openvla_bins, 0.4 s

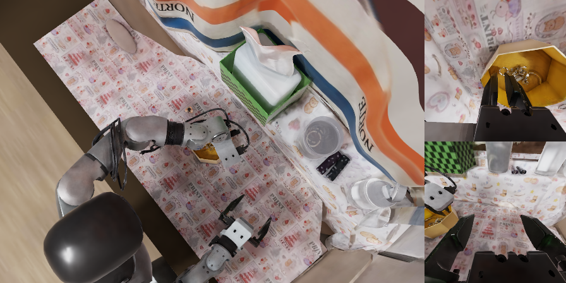R 109 174 934, 63 -66 41, 76 64 -12, 82. L 26 -7 1062, 11 15 98, -90 44 3, 12. Camera 1072, 0 -19 -98

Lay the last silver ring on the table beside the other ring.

128 128 128 128 128 128 255 128 128 130 128 128 128 37
